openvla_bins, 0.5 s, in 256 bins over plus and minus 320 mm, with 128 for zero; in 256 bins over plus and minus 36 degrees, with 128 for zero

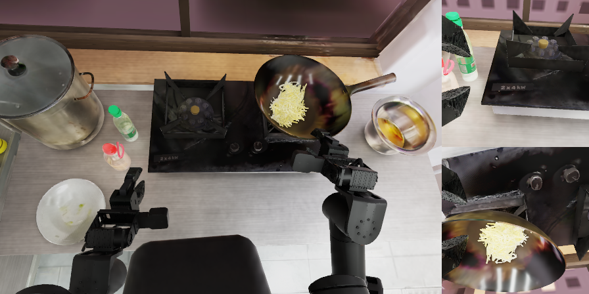R 289 -17 827, -6 -34 94, 15 -93 -33, 45. L -254 92 819, 2 -47 88, 0 88 47, 44. Camera 1076, 8 -34 -94

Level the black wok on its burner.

128 125 137 128 128 128 121 128 128 128 128 128 128 118
